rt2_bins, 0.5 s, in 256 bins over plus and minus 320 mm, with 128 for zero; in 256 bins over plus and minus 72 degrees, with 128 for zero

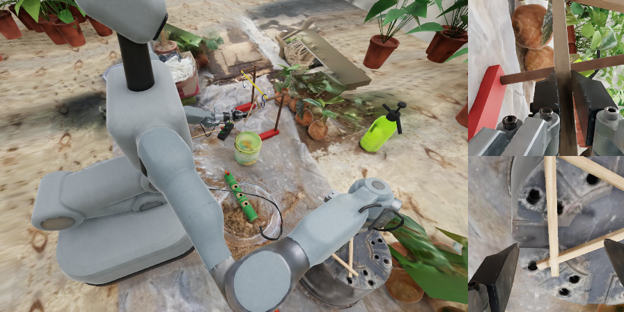R 469 -524 392, 7 -16 -98, 91 42 0, 65. L 546 412 169, 99 -15 -8, 4 -21 98, 12. Camera 61 -565 1149, 21 56 -80, 94 -35 0

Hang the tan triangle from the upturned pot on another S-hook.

0 129 124 114 128 128 128 168 132 120 131 128 128 128 255
